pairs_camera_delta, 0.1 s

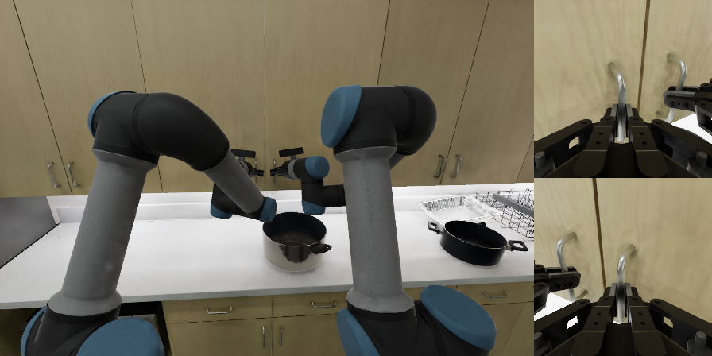R 36 -28 1062, -46 3 89, 87 -18 46, 8. L -48 -24 1058, 34 1 94, 93 13 -34, 8. Camera 784, 0 -93 -36

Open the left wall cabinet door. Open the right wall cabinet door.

R: position x=+7 y=+11 z=-30 rotation rx=-1.5 ry=+0.3 rz=-0.7 grip=-8 | L: position x=-2 y=+10 z=-30 rotation rx=-0.6 ry=+0.4 rz=+0.6 grip=-8
